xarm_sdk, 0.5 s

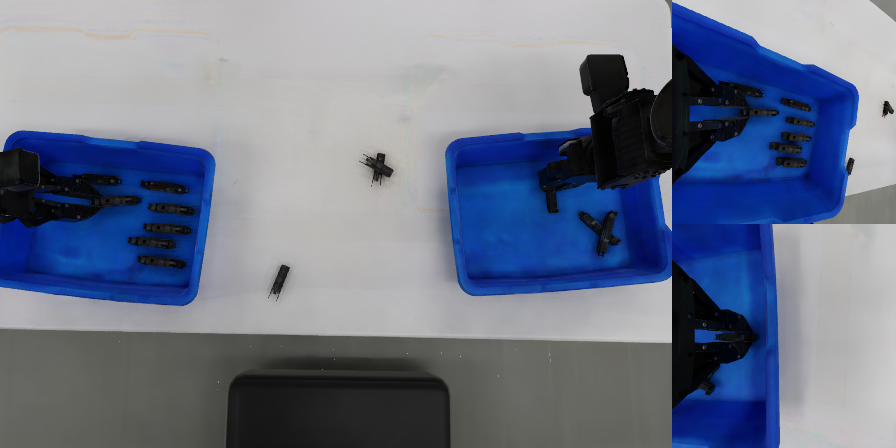R 495 -339 17, -1 0 -100, 5 -100 0, 14. L 449 399 21, 5 -48 -88, -99 -11 0, 14. Camera 300 8 851, 14 0 -99, 2 -100 0
right.set_servo_cartesian([494.5, -339.5, 17.1, -179.8, 0.3, 2.8])
right.set_gripper_position(112)
left.set_servo_cartesian([448.7, 399.0, 21.0, -179.9, -28.8, -83.7])
left.set_gripper_position(116)

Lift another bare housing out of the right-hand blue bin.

right.set_servo_cartesian([494.2, -338.7, 17.1, -179.9, 0.3, 2.8])
right.set_gripper_position(0)
left.set_servo_cartesian([447.9, 393.1, 20.3, -179.8, -11.7, -84.5])
left.set_gripper_position(98)
